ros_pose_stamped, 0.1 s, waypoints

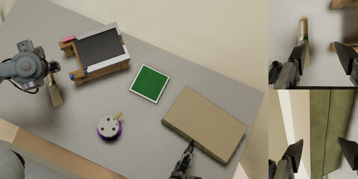R 319 -324 97, 91 -1 -42, -42 1 -91, 59. L 355 252 166, 25 11 -96, 68 -72 10, 46. Camera 140 -180 1380, 22 10 -97, 41 -91 0
right_pose: {position: {x: 0.3193, y: -0.3242, z: 0.0971}, orientation: {x: -0.590, y: 0.602, z: -0.382, w: 0.378}}
right_gripper: {position: 0.0587}
left_pose: {position: {x: 0.3548, y: 0.2522, z: 0.1661}, orientation: {x: -0.918, y: -0.372, z: -0.136, w: 0.003}}
left_gripper: {position: 0.0458}

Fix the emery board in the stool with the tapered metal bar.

right_pose: {position: {x: 0.3192, y: -0.3242, z: 0.0969}, orientation: {x: -0.592, y: 0.600, z: -0.382, w: 0.379}}
right_gripper: {position: 0.0598}
left_pose: {position: {x: 0.3246, y: 0.2576, z: 0.1145}, orientation: {x: -0.919, y: -0.371, z: -0.129, w: 0.012}}
left_gripper: {position: 0.0604}
